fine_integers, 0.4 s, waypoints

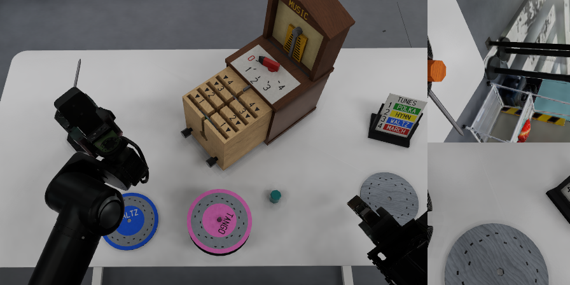R 377 -306 54, 60 0 -80, -60 -66 -44, 14. L 573 312 152, 68 62 -38, 69 -72 7, 20. Camera 139 -4 858, 44 1 -90, 0 -100 -1
37709,-30557,5439,-25181,11350,-8332,1435,57344,31203,15224,-21493,-9326,-14926,1988

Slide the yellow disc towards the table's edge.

44058,-40965,4467,-29834,12220,-7978,1489,57553,31290,15129,-21500,-9288,-14920,0
